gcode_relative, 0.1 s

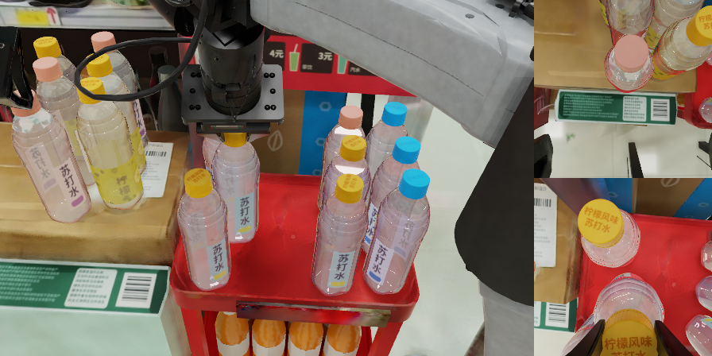R 340 31 217, 41 3 -91, 2 -100 -2, 30. L 281 278 306, 47 -1 -88, 1 -100 1, 98. Camera -85 1 551, 72 -2 -70, -1 -100 1

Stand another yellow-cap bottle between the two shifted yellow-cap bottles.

T1 G91 G1 X0.6 Y6.6 Z-1.9 A0.1 B0.0 C0.0 S17.4
